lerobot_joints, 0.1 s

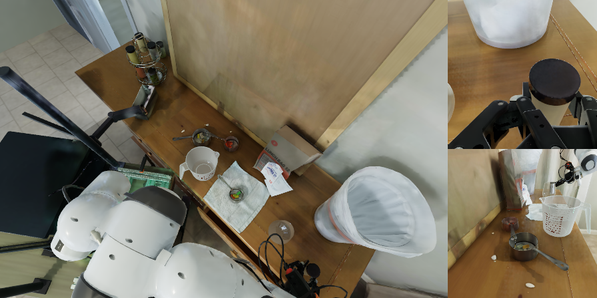R joints -14 32 -2 -111 93 131 47, 699 -51 58, 62 60 -50, 69 -73 -2, 42. Camera 381 -52 909, -6 45 -89, 99 15 1
{"j1.pos": -13.8, "j2.pos": 32.0, "j3.pos": -2.4, "j4.pos": -110.6, "j5.pos": 93.1, "j6.pos": 130.6, "j7.pos": 46.6, "grip.pos": 48}

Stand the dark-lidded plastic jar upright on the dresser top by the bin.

{"j1.pos": -13.9, "j2.pos": 33.9, "j3.pos": -2.4, "j4.pos": -108.6, "j5.pos": 93.7, "j6.pos": 130.5, "j7.pos": 45.0, "grip.pos": 2}
